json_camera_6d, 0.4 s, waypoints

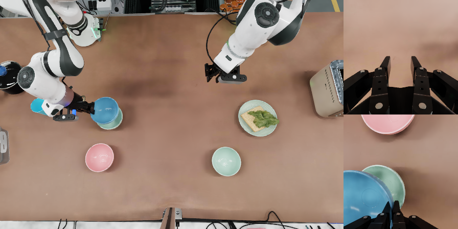R -382 -13 976, 23 31 92, -97 9 22, 6. L 172 -147 850, -21 31 93, -98 -5 -21, 36. Camera 1052, -2 -32 -95
{"right": {"position": [-0.382, -0.013, 0.976], "rotation": [0.012, 0.948, -0.319, -0.972, 0.086, 0.218], "gripper": 0.006}, "left": {"position": [0.172, -0.147, 0.850], "rotation": [0.015, 0.949, -0.315, -0.977, -0.053, -0.206], "gripper": 0.036}}

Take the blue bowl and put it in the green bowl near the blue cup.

{"right": {"position": [-0.384, 0.000, 1.006], "rotation": [0.013, 0.950, -0.311, -0.974, 0.082, 0.211], "gripper": 0.000}, "left": {"position": [0.171, -0.147, 0.850], "rotation": [0.015, 0.949, -0.316, -0.977, -0.053, -0.206], "gripper": 0.035}}
